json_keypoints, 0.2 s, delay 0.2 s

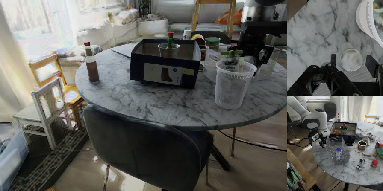R 403 -128 82, -6 8 -100, 87 50 -1, 57. Camera 284 565 358, 57 -65 -51, -76 -64 -3
{"arm": {"points": [410.7, -137.1, 201.2, 370.1, -146.9, 82.3, 436.6, -108.5, 81.2]}}

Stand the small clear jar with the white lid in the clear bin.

{"arm": {"points": [408.4, -135.2, 196.8, 388.0, -134.3, 77.4, 416.9, -117.3, 77.3]}}
